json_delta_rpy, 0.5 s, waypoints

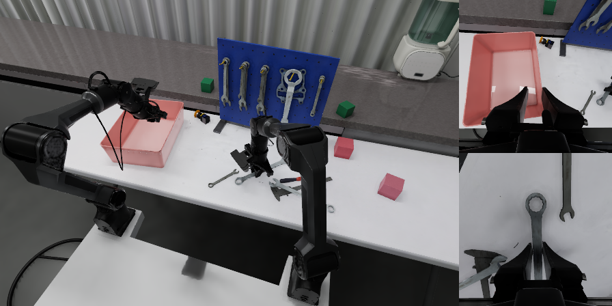R 328 -74 14, -2 2 -100, 68 74 0, 18. L 300 298 202, 57 0 -82, 1 -100 0, 26. Camera -303 -180 765, 66 22 -72, 32 -95 0

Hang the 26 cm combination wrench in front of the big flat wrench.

{"right": {"position": {"x": -0.2, "y": 5.9, "z": 59.1}, "rotation": {"roll": 10.2, "pitch": -4.1, "yaw": -11.6}, "grip": 0.00}, "left": {"position": {"x": 0.0, "y": 0.2, "z": 0.0}}}
